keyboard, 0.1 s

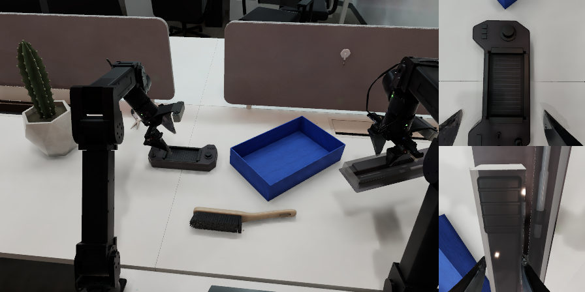R 421 541 583, 7 100 0, 24 -1 -97, 39. L -154 610 738, 50 86 -7, -11 -1 -99, 87. Camera 698, 0 65 76, 100 0 0

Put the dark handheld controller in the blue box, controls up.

R> x39 L> d3 f7
